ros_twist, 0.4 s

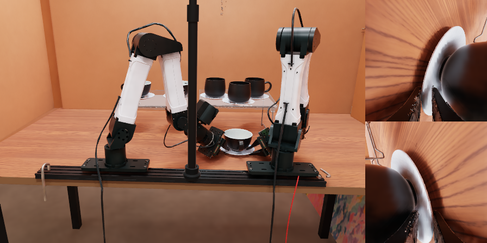R 187 -195 16, 46 68 -57, -33 -46 -82, 15. L 182 -99 16, 46 -65 -60, 35 -49 80, 15. Camera -806 8 443, 95 5 -31, 5 -100 0

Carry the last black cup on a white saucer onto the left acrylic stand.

right_twist: {linear: {x: 0.000, y: 0.006, z: 0.023}, angular: {x: 0.01, y: -0.11, z: 0.03}}
right_gripper: {position: 0.000}
left_twist: {linear: {x: 0.000, y: 0.005, z: 0.025}, angular: {x: 0.00, y: -0.09, z: 0.01}}
left_gripper: {position: 0.000}
